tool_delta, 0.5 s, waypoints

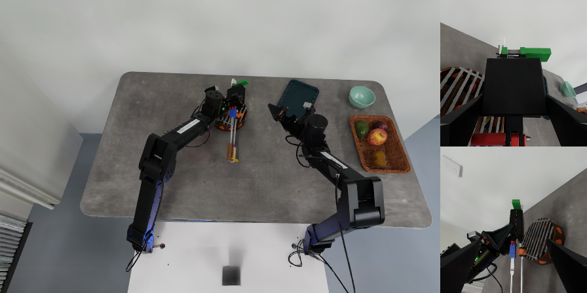R 221 750 581, -58 16 80, 52 83 22, 88. L 72 816 689, 53 38 76, 75 -63 -21, 76. Camera 979, 2 87 49, 100 -2 0

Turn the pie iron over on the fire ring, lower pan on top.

R498561437458487476500 L522502507512488538459
